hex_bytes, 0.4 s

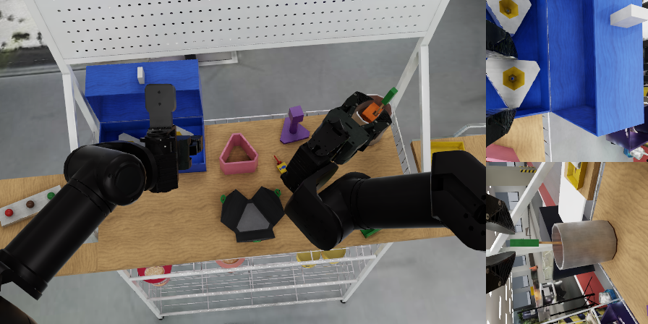R 254 835 519, 63 38 68, -70 -11 71, 25. L -134 940 506, 0 79 61, 100 -2 2, 58. Camera 1100, 0 90 43, 100 0 0

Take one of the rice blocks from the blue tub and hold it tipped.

8008035527F58027FEB9A80FACD70061D8A595C88C
